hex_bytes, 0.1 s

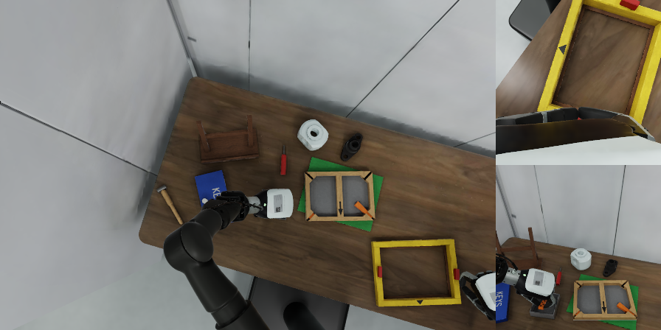R 623 1108 -188, -31 95 -10, -33 -1 94, 0, tips -51 143 165, -48 160 162, -38 120 98, -57 127 97, -78 130 93. L 78 1177 37, -15 98 -17, 98 11 -19, 14, tips 59 135 170, 56 170 162, 42 123 105, 60 125 99, 80 126 100. Camera 1218, 0 99 15, 100 0 0

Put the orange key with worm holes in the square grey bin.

800800800800800800FFF8008008008008008008008008008008008008008008007FE7FC808800800800FFF800800800800800800800800800800800800800800800
